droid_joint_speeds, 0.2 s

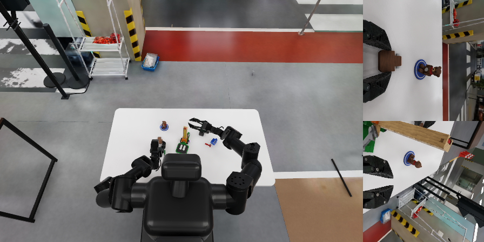R joints -58 -35 89 -54 -35 -30 16, 615 -64 123, 52 79 -32, 81 -35 47, 17. L joints -11 37 -49 -99 51 8 44, 507 165 10, 86 -1 -51, -1 -100 1, 47. Camera -189 -4 1384, 54 0 -84, 1 -100 1

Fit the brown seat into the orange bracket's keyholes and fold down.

[0.00, 0.00, 0.00, 0.00, 0.00, 0.00, 0.00, 0.83, 0.00, 0.00, 0.00, -0.01, 0.00, 0.00, 0.00, 0.96]
